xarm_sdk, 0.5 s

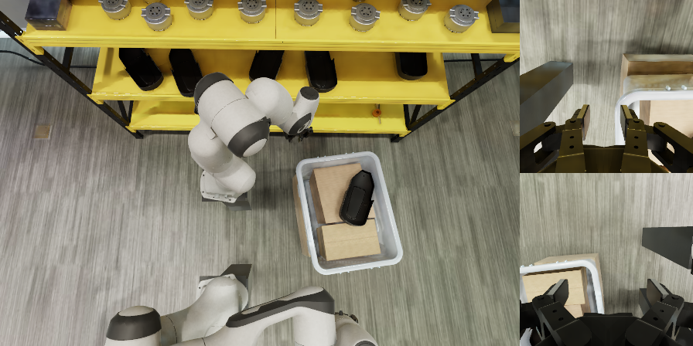R 338 -252 711, 0 -2 -100, -100 0 0, 85. L 299 441 479, -4 -16 -99, 100 8 -5, 34. Camera 125 4 1648, 0 23 -97, 100 -2 0
right.set_servo_cartesian([337.8, -251.6, 711.1, -179.8, -1.2, -89.9])
right.set_gripper_position(849)
left.set_servo_cartesian([299.0, 441.0, 479.3, -177.2, 9.1, 95.1])
left.set_gripper_position(336)

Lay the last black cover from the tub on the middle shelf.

left.set_servo_cartesian([364.6, 397.5, 453.5, -182.6, 8.1, 88.9])
left.set_gripper_position(338)
